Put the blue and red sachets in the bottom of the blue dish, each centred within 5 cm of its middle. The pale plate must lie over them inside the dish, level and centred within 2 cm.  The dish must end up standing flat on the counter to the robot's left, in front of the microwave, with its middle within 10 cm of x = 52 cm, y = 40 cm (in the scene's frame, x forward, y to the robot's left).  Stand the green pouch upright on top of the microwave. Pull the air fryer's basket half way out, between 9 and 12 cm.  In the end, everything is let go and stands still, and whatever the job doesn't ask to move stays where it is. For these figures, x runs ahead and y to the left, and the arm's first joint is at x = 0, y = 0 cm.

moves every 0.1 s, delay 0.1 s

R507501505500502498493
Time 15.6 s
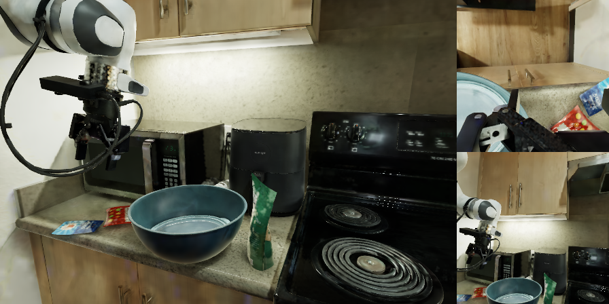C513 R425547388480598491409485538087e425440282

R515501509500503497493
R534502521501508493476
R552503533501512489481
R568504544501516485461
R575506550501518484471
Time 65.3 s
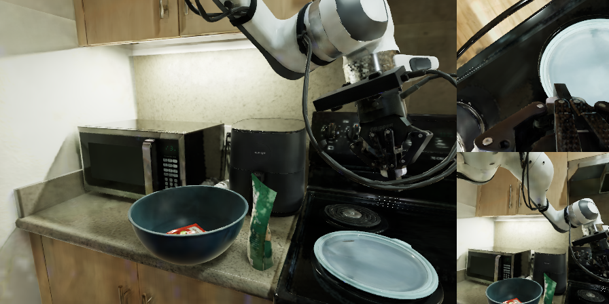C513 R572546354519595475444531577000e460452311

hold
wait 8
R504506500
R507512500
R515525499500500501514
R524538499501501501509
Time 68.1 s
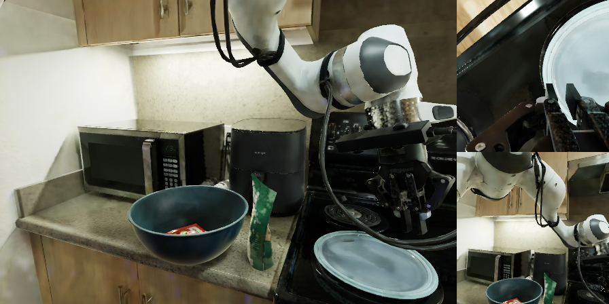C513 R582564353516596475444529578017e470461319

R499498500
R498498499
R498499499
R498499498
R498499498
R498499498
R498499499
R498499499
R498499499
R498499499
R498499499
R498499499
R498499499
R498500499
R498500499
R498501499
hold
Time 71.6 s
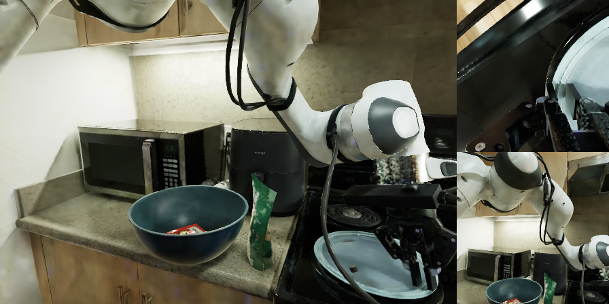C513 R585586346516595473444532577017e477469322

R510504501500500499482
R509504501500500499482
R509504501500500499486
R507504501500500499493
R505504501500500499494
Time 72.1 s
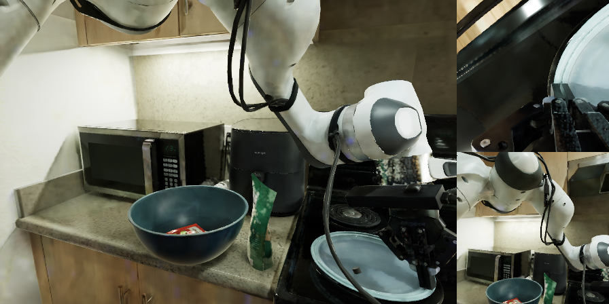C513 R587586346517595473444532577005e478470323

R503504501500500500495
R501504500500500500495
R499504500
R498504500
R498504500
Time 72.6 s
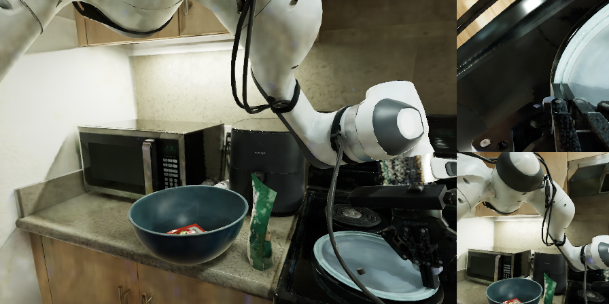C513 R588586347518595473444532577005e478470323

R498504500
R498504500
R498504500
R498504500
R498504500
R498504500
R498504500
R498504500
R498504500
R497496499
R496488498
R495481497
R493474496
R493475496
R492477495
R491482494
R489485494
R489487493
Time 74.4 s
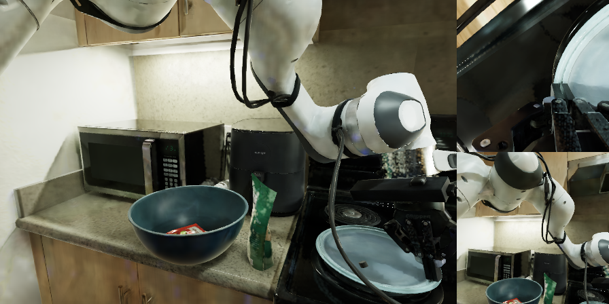C513 R589583347519595474445532577005e478469322

R489487493
R490488494
R491491496
R493495497
R496499498
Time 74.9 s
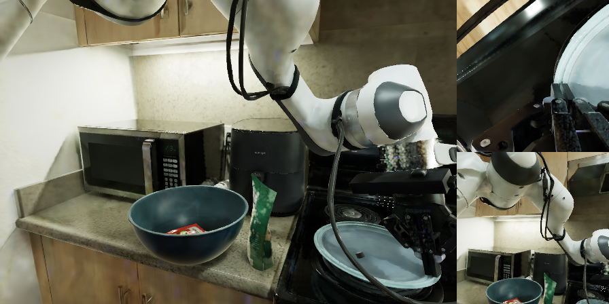C513 R587580346517595474445531577005e476467321

R499501499
R501502499
R503501500
R503501500
R503501501
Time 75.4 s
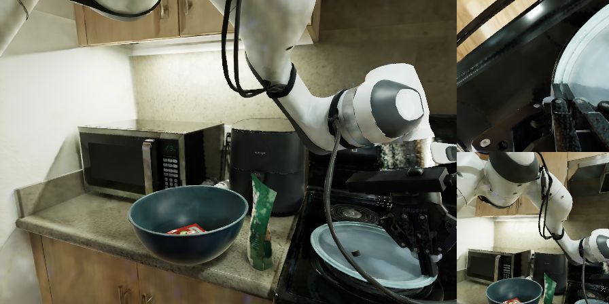C513 R586580346517595473444532577005e475466321

R503501501
R503501501
R503501501
R503501501
R503501502
R503501502
R503501502
R503501502
R503501502
R503501502
R502501501
R502501501
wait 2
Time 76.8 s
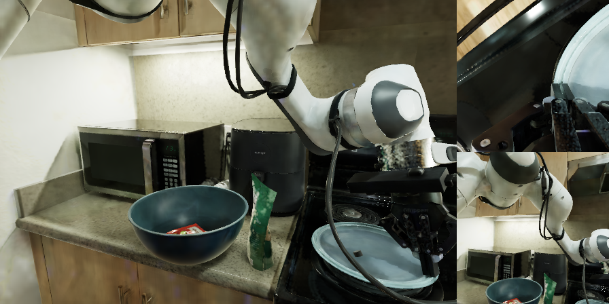C513 R586580346517595473444532576005e476467321

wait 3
R498492499
R496484500
R489464500
R481445500
R466428498
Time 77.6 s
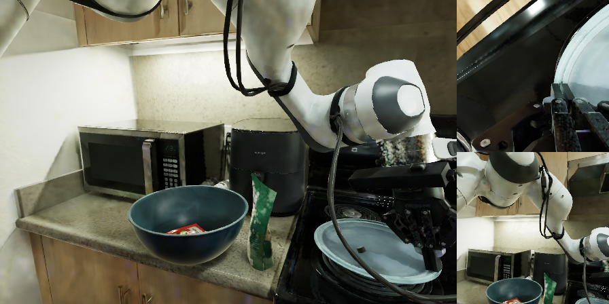C513 R588574347519594473445533576005e473464319

R453418496
R437420494500501503495
R425427492500501503495
R413443496500500503495
R405455500501500503495
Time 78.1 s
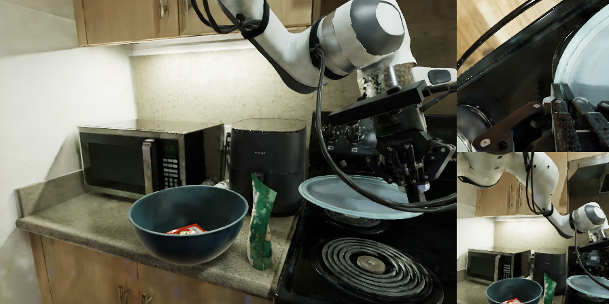C513 R573546349520594472446534577005e460452310

R399473506501500504495
R396484511501500504495
R396493514500499503495
R397497516
R399500516
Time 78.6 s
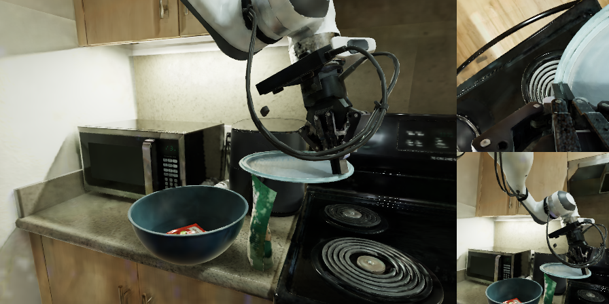C513 R541538358519595474446532577005e444443298

R401501515
R407510516
R412519517
R422535519
R431548521
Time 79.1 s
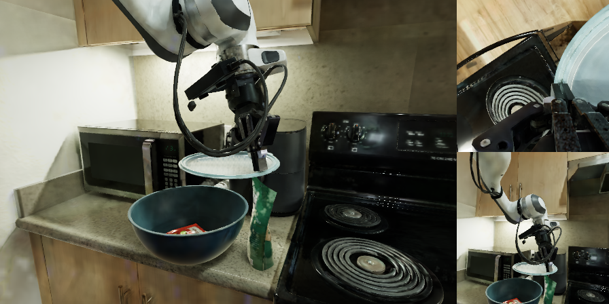C513 R510543370519594473445533577005e437441293

R443562523
R451572524
R462579519
R470583513501501503495
R479575507
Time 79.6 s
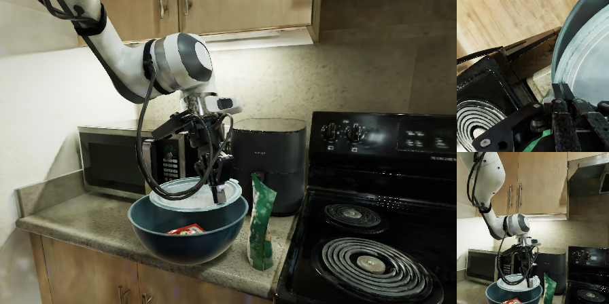C513 R494568380520594474445533576005e438443303

R485565502
R489549499
R492537499
R494527498
R495522498
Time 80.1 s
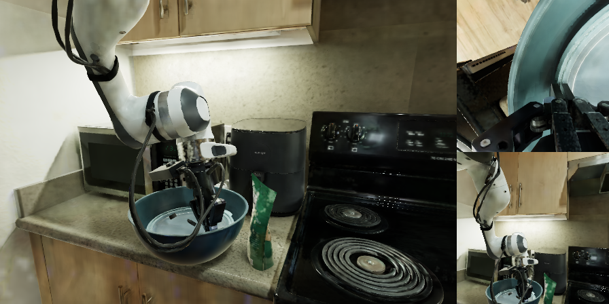C513 R491587381518595474445532577005e442448315

R495513497
R496507496
R496502496
R496501496
R496501496500500500514
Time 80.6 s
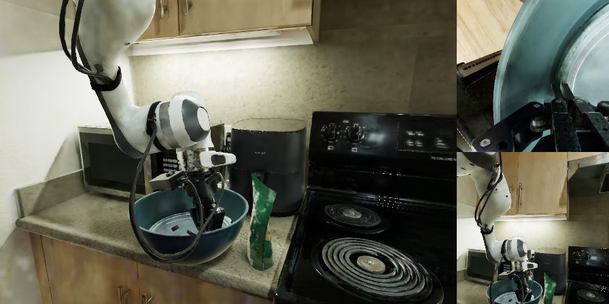C513 R491592381518595474445531577005e443449318

R496501496500500500513
R496501496500500500512
R496501496
R497500497
R498499497
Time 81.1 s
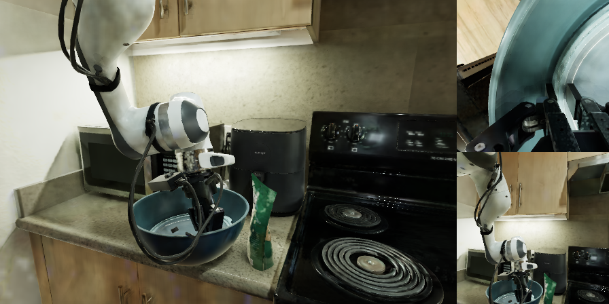C513 R490592381518595474445532577018e443449318

R499498498
R500498498
R500498499
R500498499
hold
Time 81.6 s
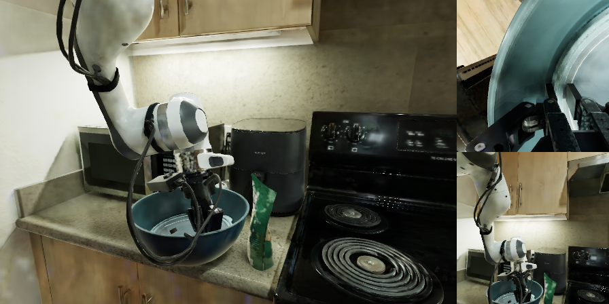C513 R490592380518595474445532577018e443449317

hold
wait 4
R500493501
R499486502
R499472502505501504500
R498459501510503507500
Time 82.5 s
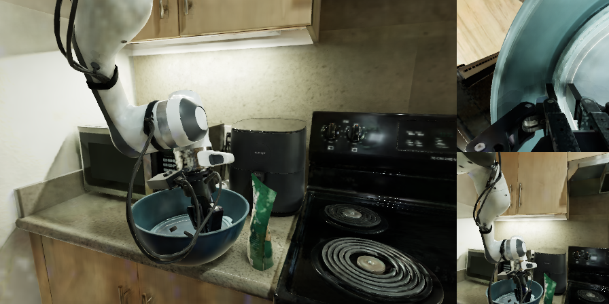C513 R490590381518595475445531578018e442448315

R498448496517505513500
R497441492523505518500
R499447482528505520508
R501456473530504519508
R503472466528504516514
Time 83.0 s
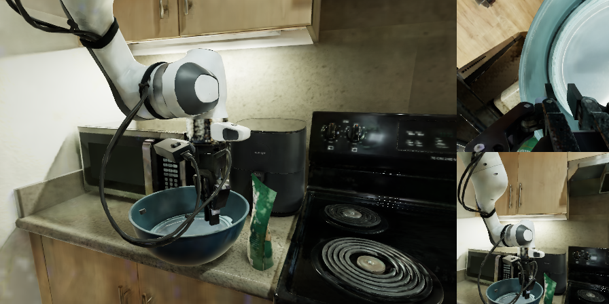C513 R491571379499600501451499587026e437442296

R502484463525503514508
R500493471519502511509
R499496480515501508500
R499497493510500504500
R499498501507499502500
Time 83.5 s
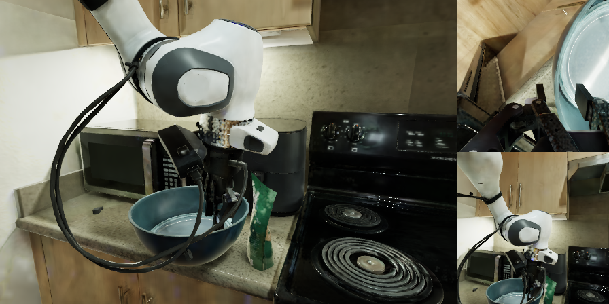C513 R493567366487596523457474586038e433440280

R499498505505499501500
R500499506504499501500
R501499506504499501500
R501499506504499501500
R501499505
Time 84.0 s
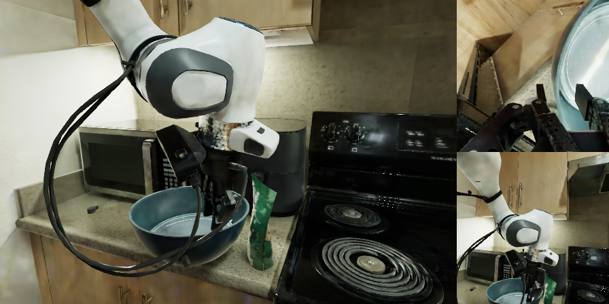C513 R492567367486596525457471585038e433440279

R501500504
R500500503
R500501502
hold
hold
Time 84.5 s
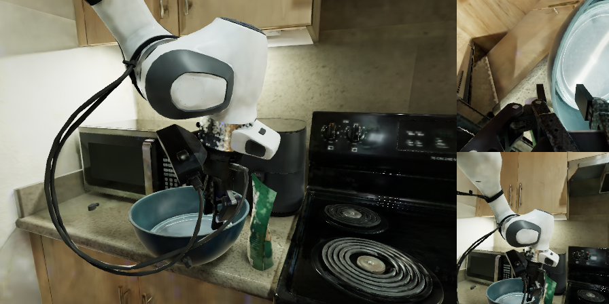C513 R492567368485595527456469585038e433440279

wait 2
R500509502
R499517504
R496530507
R494541509
R495541508
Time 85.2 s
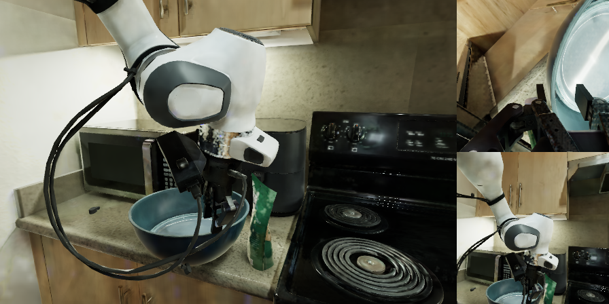C513 R491572370485595529457468584038e435440283

R497536507
R500523504
R502511503
R503502504499499499462
R503498504500499500462
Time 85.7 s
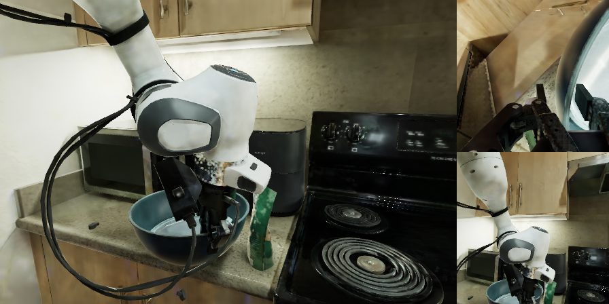C513 R490582371486595526457470585035e439441292

R502498503500500500465
R500499501500500500474
R499501500499500500484
R498501499499500501493
R498501499499500501494
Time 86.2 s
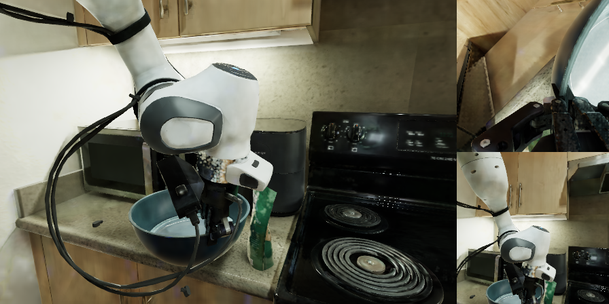C513 R491581372486595527456470585005e439441293

R498501499499500501494
R498501499499500501494
R498501499
R498501499
R498501499
R498501499
R499501499
R499501499
R499501499
R499501498
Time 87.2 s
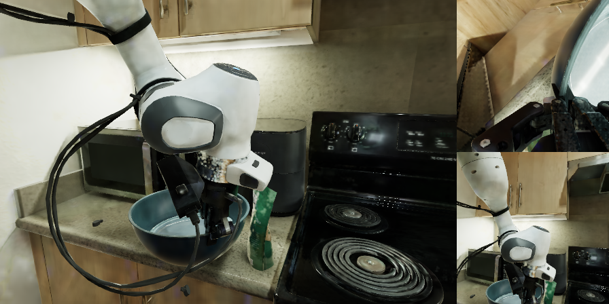C513 R490581372486595527456470585005e439441293

R499501498
R499501498
R500501498
R500501498
R499493498
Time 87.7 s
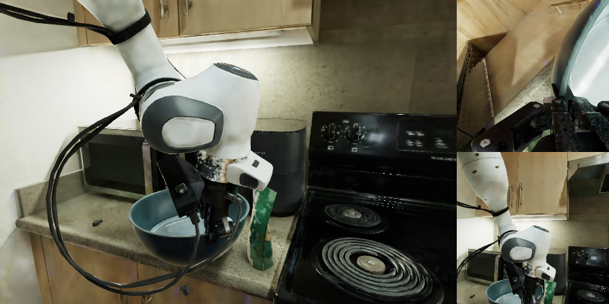C513 R490581372485595527456470585005e439441293

R498485499
R480480499
R464475500
R444476504503500499494
R430478506504500499494
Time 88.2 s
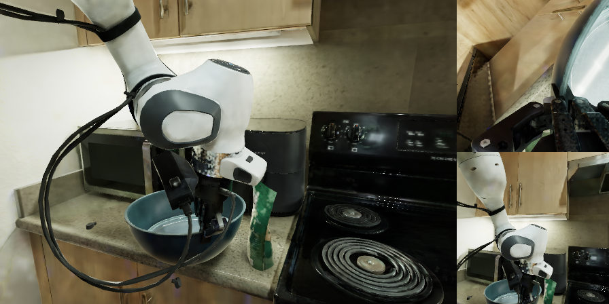C513 R484579372484596522457473586006e437441289

R424481510505500498494
R425483512505500497494
R428485514506501496494
R431486516507502497494
R432487517507502497494
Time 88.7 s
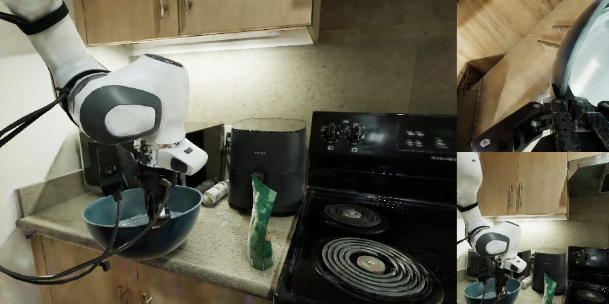C513 R454578376483596520455474585006e430440282

R433488518507502498494
R434488521507503498494
R434488524507503498494
R437489531507503498494
R440490539507503499494
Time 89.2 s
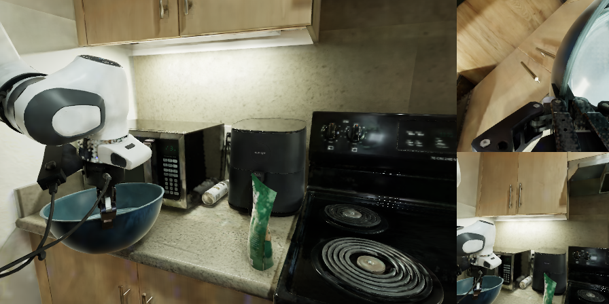C513 R430577381485597520454475585006e426440282

R444492551507503500494
R447493560507503500494
R453494564506503500494
R457496563506502500494
R469500553506502501494
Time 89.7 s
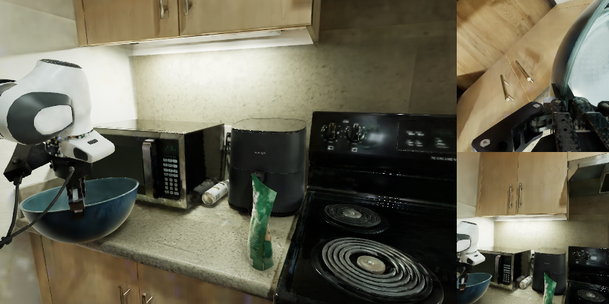C513 R409577394486597521455474585006e423441292

R480506542506502501494
R491510529505502500494
R497512520505501500494
R499507514504501500494
R499501512504501500494
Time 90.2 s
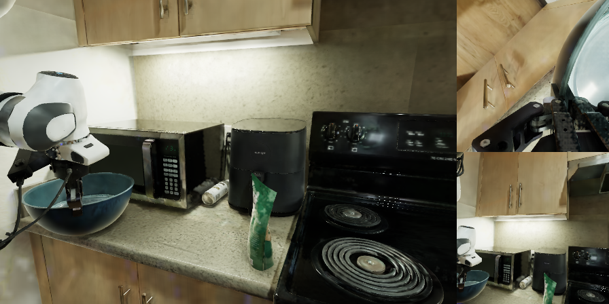C513 R403582404486596523456473585006e424443305

R499500509504500500494
R499500507503500500494
R500500507503500500532
R500499507503500500532
R500499507503500500531
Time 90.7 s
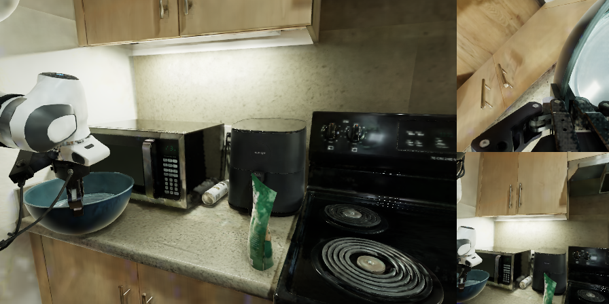C513 R402582405486596523456473585016e424444306

R500497507504501500522
R501495506503500500513
R500495503
R501496501
R501496500
